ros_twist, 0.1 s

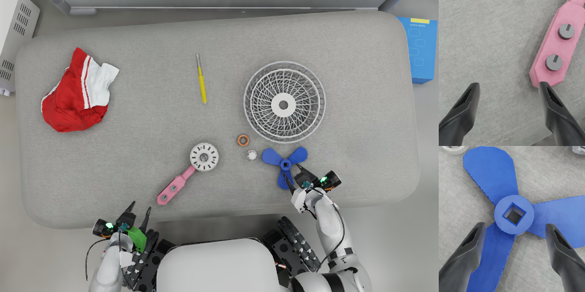R 225 -216 32, 70 36 -62, 51 -86 7, 41. L 175 190 58, 70 -38 -61, -46 -89 3, 41. Camera 259 -16 1167, 5 -1 -100, -12 -99 1

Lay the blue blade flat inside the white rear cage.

right_twist: {linear: {x: 0.028, y: 0.010, z: -0.051}, angular: {x: 0.00, y: 0.00, z: 0.00}}
right_gripper: {position: 0.041}
left_twist: {linear: {x: 0.000, y: 0.000, z: 0.000}, angular: {x: 0.00, y: 0.00, z: 0.00}}
left_gripper: {position: 0.041}
